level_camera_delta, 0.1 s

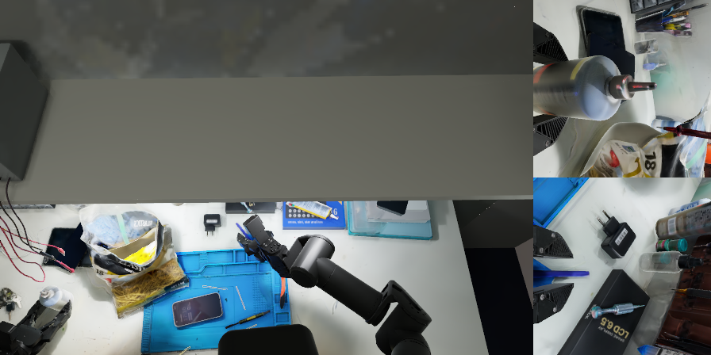R -71 1245 436, -46 70 55, 76 0 65, 31. L -621 1239 220, 26 44 86, 95 1 -30, 56. Camera 1296, -1 89 45, 100 1 0

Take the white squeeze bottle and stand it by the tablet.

R499502500500500500500 L501503500499500500483
